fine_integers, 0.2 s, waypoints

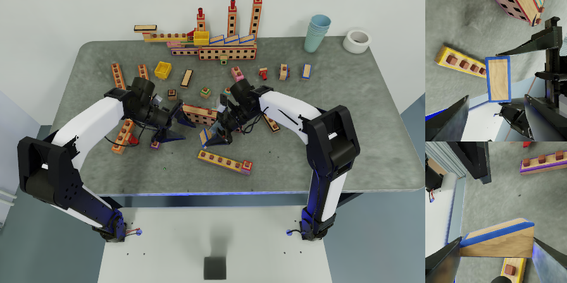R 273 12 115, -28 78 -57, 88 -2 -47, 63. L 277 76 152, -4 -77 -64, 32 -61 72, 54. Camera -125 -9 823, 48 1 -88, -1 -100 -1
27343,1151,11537,-17358,-13403,-3534,6350,27715,7647,15233,22455,3458,-2137,5353

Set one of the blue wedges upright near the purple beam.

27340,1153,11541,-17356,-13402,-3534,2246,27668,6842,14826,22316,3672,-2389,5404
